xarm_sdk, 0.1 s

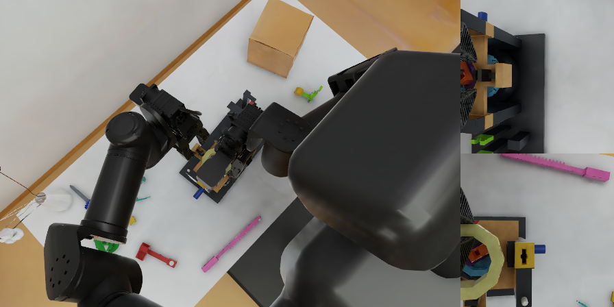R 240 35 189, -3 25 -97, 99 13 1, 13. L 338 49 185, -21 -3 -98, 13 -99 1, 29. Camera 140 119 1049, 14 -14 -98, -70 -71 0
right.set_servo_cartesian([240.2, 35.1, 188.8, 179.7, -14.6, 97.6])
right.set_gripper_position(117)
left.set_servo_cartesian([337.9, 48.5, 184.6, 179.7, 12.1, 7.3])
left.set_gripper_position(262)

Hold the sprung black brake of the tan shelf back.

right.set_servo_cartesian([240.4, 35.1, 189.0, 179.6, -14.6, 97.6])
right.set_gripper_position(0)
left.set_servo_cartesian([337.8, 50.0, 177.4, 180.0, 11.8, 7.3])
left.set_gripper_position(250)
